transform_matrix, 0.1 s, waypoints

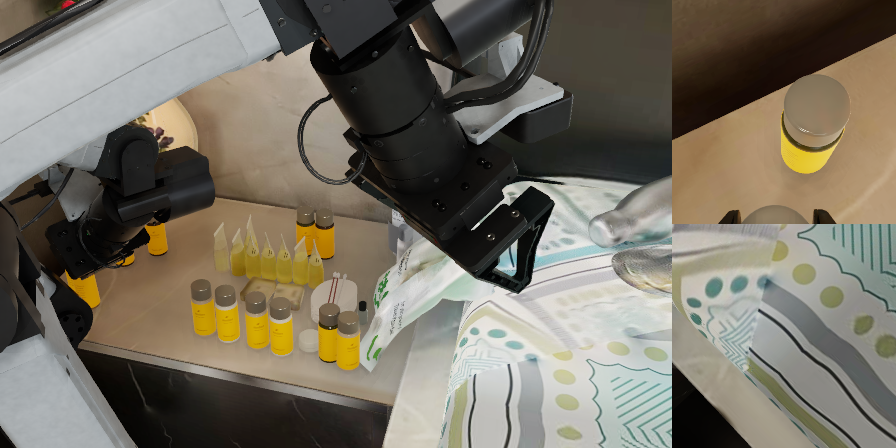R 276 -185 315, 51 2 -86, 3 -100 0, 98. L 78 292 80, -22 68 -70, 95 31 1, 23. Camera -34 -539 615, 42 74 -53, 87 -49 0
right matrix: 0.857 0.031 0.514 0.276 0.024 -1.000 0.020 -0.185 0.514 -0.005 -0.858 0.315; gripper: 0.098
left matrix: -0.223 0.950 -0.219 0.078 0.664 0.313 0.680 0.292 0.714 0.007 -0.700 0.080; gripper: 0.023

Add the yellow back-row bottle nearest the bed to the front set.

right matrix: 0.857 0.031 0.515 0.276 0.025 -0.999 0.020 -0.185 0.515 -0.004 -0.857 0.315
left matrix: -0.203 0.950 -0.236 0.075 0.641 0.311 0.701 0.297 0.740 -0.009 -0.673 0.074; gripper: 0.012
